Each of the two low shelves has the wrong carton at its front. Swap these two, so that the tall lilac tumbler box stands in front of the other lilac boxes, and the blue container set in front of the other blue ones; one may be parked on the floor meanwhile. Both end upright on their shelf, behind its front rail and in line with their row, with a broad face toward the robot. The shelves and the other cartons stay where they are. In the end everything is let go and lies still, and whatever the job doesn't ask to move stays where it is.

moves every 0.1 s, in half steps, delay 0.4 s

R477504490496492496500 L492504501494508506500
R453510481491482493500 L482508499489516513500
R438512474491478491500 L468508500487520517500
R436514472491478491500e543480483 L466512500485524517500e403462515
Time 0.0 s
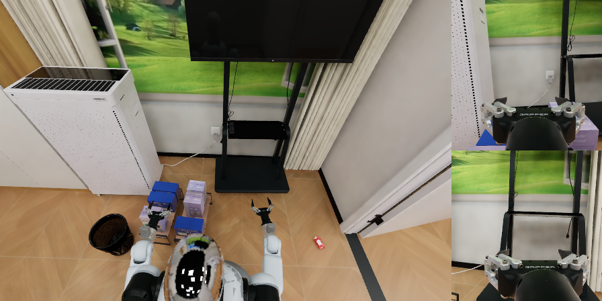C547 R565785414486498599599495514102e562785250 L411772398509510599600502491102e413778233

R434516472489476491500e545480487 L464514500485524519500e401456519
R434516472489474491500 L462516499485522521500
R434514474489476491500 L464518498483522519500
R436516474489478491500 L464516500483522519500
R434514474491476491500 L464514500485524519500
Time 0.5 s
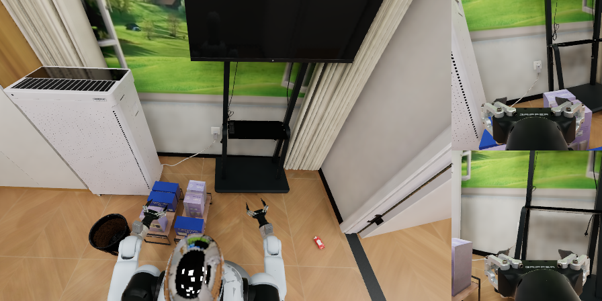C547 R551788409469508595594489532102e569782247 L407774398526524594594513470102e395771237

R434516474491476491500 L466514500485524517500
R436516476491476491500 L462514501485522519500
R434514476489476491500 L464514502485522519500
R436516478489476489500 L466514502485524519500
R434514478491476491500 L468514502485524519500
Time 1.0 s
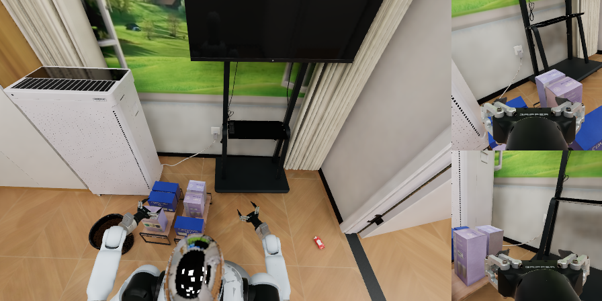C547 R534793402451519585584486552102e577778248 L400779397541542581582522447102e374758245

R435516480491476491500 L468518502485522519500
R435518480491476491500 L468518502485522517500
R436518480491478491500 L470520500483524517500
R438522480491478491500 L470520500483524519500
R437522482491476491500 L470522500485524519500
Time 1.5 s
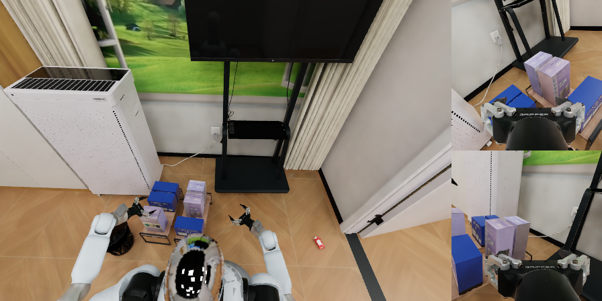C547 R518798396436532570570486570102e582777254 L393782396549559564563526427102e360742257

R439524484489476489500 L472522500483524519500
R439524486489476491500 L470524498483524519500
R439524486491476491500 L468526498483524519500
R439528488491478491500 L474528500483522517500
R437526488491478491500 L489516511487522513500
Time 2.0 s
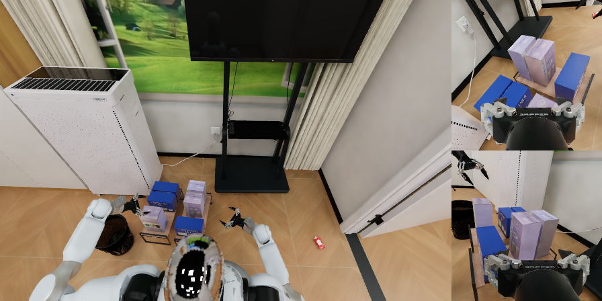C547 R503803391427541554554487583102e585777263 L388787396551573545543524413102e352726271

R437528490491476491500 L487514511489522515500
R439528492491476491500 L489518511489524515500e516516563
R466518498494488494500 L496510506493514509500e505492538
R470516498494490494500 L494512504493510509500
R466522494493486492500 L494518498491514513500
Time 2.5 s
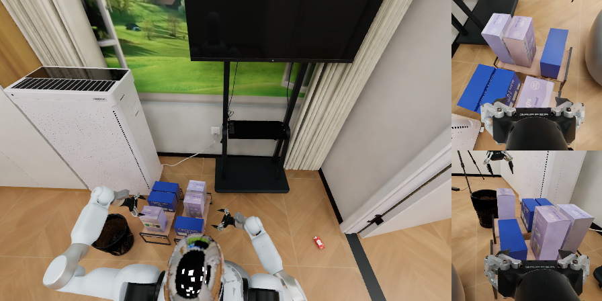C547 R487810386421552534534491594102e584777277 L382794394544587521518514403102e353727287

R462520497496486494500 L502516502493516509500
R480512501498492496500 L500508502494508504500
R486512499496494496500 L496508500494506506500
R484512499496492496500 L498510498494508506500e499478518
R482512499498492498500 L500508498494508506500
